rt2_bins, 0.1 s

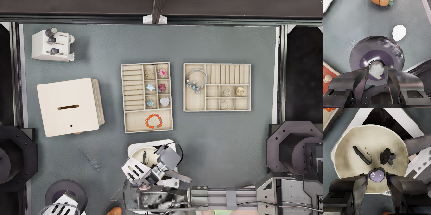R -51 38 67, -5 -1 -100, -69 -72 4, 29. L -108 255 147, 0 1 -100, -82 57 1, 25. Camera 211 39 868, -7 -7 -99, -1 -100 7

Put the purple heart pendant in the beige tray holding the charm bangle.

0 128 128 131 127 128 127 255 128 128 128 128 128 128 255
